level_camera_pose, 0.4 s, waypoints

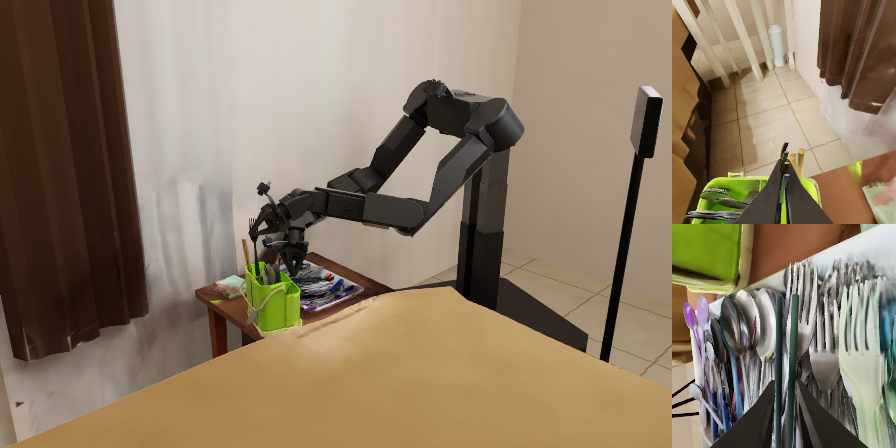R -135 820 1799, 3 75 -66, -45 60 67, 16. L -230 610 1600, -78 43 -44, -43 13 89, 2. Camera 868, 0 34 94, 100 0 0
R466705700503575434455560567016 L442652650422543456457513589002

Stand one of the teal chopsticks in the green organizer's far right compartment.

R468708699504576435456560567016 L443668649425549456457514589000
